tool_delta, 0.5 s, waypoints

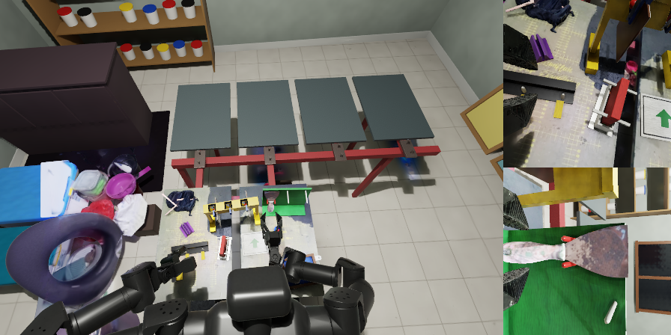R 75 1238 404, -3 24 97, 100 0 3, 48. L -317 1172 190, 17 87 46, 30 40 -86, 31. Camera 1351, -2 88 48, 100 2 0

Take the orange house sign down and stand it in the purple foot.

R594454453530459505501 L513498511504499572499
